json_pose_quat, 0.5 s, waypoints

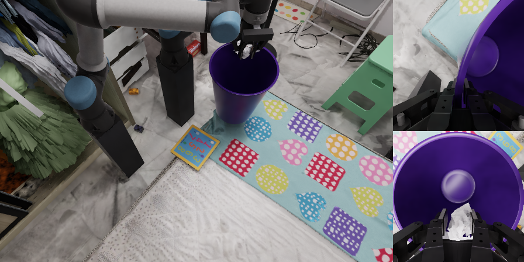R 407 243 886, 1 0 -100, -71 -71 0, 31. L 314 337 781, 10 -10 -99, 70 -70 14, 8. Camera 722 -390 1578, -31 35 -89, 75 66 -1
{"right": {"position": [0.407, 0.243, 0.886], "rotation": [0.001, -0.924, 0.383, -0.003], "gripper": 0.031}, "left": {"position": [0.314, 0.337, 0.781], "rotation": [0.064, 0.921, 0.383, 0.028], "gripper": 0.008}}

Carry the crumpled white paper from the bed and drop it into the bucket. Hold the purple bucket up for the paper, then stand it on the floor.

{"right": {"position": [0.407, 0.243, 0.766], "gripper": 0.000}, "left": {"rotation": [0.065, 0.924, 0.375, 0.027], "gripper": 0.000}}
